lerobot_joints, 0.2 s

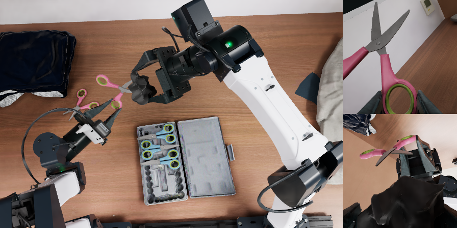R joints 32 110 119 -68 -42 101, 320 82 326, -2 78 -63, -84 -35 -40, 68. L joints 13 84 14 74 60 28, 316 174 211, 68 -73 4, -62 -60 -51, 30. Camera 29 33 896, 36 -1 -93, -4 -100 0
{"right_j1.pos": 32.0, "right_j2.pos": 109.5, "right_j3.pos": 119.3, "right_j4.pos": -67.9, "right_j5.pos": -41.7, "right_j6.pos": 101.3, "right_grip.pos": 74, "left_j1.pos": 13.1, "left_j2.pos": 84.0, "left_j3.pos": 14.1, "left_j4.pos": 74.0, "left_j5.pos": 60.4, "left_j6.pos": 27.5, "left_grip.pos": 33}

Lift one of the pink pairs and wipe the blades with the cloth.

{"right_j1.pos": 32.2, "right_j2.pos": 109.8, "right_j3.pos": 119.6, "right_j4.pos": -67.6, "right_j5.pos": -41.5, "right_j6.pos": 101.6, "right_grip.pos": 30, "left_j1.pos": 13.0, "left_j2.pos": 83.8, "left_j3.pos": 14.1, "left_j4.pos": 74.3, "left_j5.pos": 59.9, "left_j6.pos": 27.7, "left_grip.pos": 0}
